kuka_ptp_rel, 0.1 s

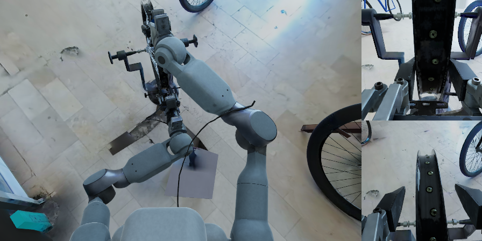R joints 28 82 -40 59 101 -37 43, 823 72 700, 85 24 -47, 25 -97 -4, 63. L joints 23 -78 35 -86 -44 7 -76, 673 40 454, 96 26 -10, 25 -97 -2, 37. Camera 73 -27 1507, 38 0 -92, -1 -100 0

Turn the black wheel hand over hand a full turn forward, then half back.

R: PTP_REL {A1 -0.37, A2 -4.06, A3 -0.18, A4 4.43, A5 0.83, A6 0.18, A7 0.74}
R: GRIP(64.1)
L: PTP_REL {A1 0.20, A2 -0.58, A3 -2.05, A4 -1.47, A5 0.05, A6 2.93, A7 -0.10}
L: GRIP(33.3)
